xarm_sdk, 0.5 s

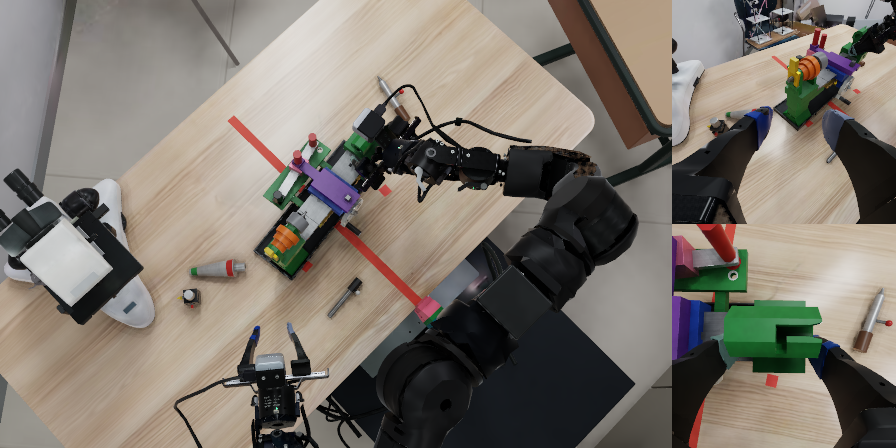R 354 -111 120, 62 9 -78, 15 -99 0, 57. L 215 238 218, 75 -61 -26, -63 -78 0, 44. Camera 67 239 1402, 17 -16 -97, -69 -72 0
right.set_servo_cartesian([354.3, -110.8, 119.5, 179.7, -39.1, 9.0])
right.set_gripper_position(483)
left.set_servo_cartesian([215.5, 238.2, 218.2, 179.4, -75.2, -38.2])
left.set_gripper_position(376)

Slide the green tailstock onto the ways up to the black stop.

right.set_servo_cartesian([352.5, -93.3, 120.5, 180.4, -39.3, 8.4])
left.set_servo_cartesian([215.7, 238.2, 218.5, 179.8, -75.2, -38.6])
left.set_gripper_position(374)
